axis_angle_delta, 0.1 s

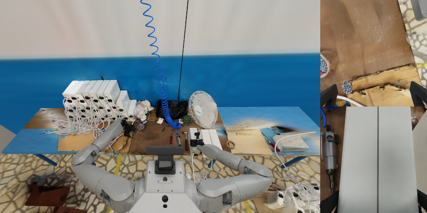R 543 -318 185, 63 0 -78, -1 -100 0, 77. L 607 340 248, 2 -28 -96, -94 32 -12, 89. Camera -122 2 1424, 69 3 -72, 1 -100 -3

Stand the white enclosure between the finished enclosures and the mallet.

right position: 0.1 0.0 -1.7; rotation: -0.71 -0.63 0.32 0.1; gripper: 3.7
left position: 0.0 0.0 0.0; rotation: -0.98 -0.15 0.16 0.1; gripper: 9.0
